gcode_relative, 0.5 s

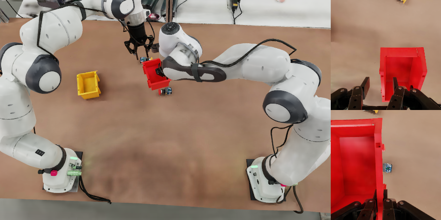R 421 -7 217, 2 1 -100, 34 -94 -1, 11. L 494 126 283, -36 -13 -93, 34 -94 0, 47. Camera -186 -16 1200, 39 2 -92, 4 -100 0

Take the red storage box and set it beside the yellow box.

T1 G91 G1 X0.8 Y-1.5 Z0.4 A0.0 B0.0 C0.0 S0.5
T2 G91 G1 X-10.2 Y-3.9 Z-28.4 A0.0 B0.0 C0.0 S47.2
